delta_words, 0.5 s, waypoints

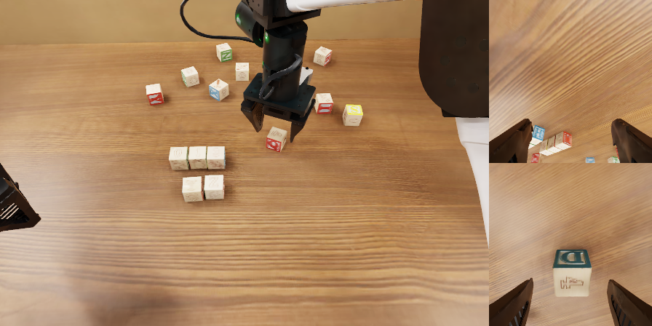R 55 400 390, 1 100 -1, 91 -1 -42, 61. L -288 331 198, 18 97 17, -73 2 69, 62. Camera 442, 0 79 62, 100 1 0

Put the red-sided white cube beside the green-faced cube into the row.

R right 1 down 19 near 3 tipnear 1 cw 1 open 1 L right 0 tipaway 0 open 1
